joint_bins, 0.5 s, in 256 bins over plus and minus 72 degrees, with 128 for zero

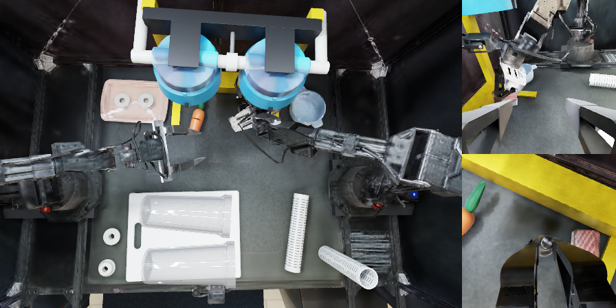R joints -23 10 26 -50 32 80, 259 -83 94, 56 27 -78, 44 -90 1, 14. L joints 17 -11 55 11 -31 -3, 106 49 211, 19 -95 -24, -98 -17 -10, 61. Camera -7 0 856, 14 -5 -99, -1 -100 5

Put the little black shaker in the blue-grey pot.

124 115 143 131 122 121 0 128 128 128 128 128 128 253
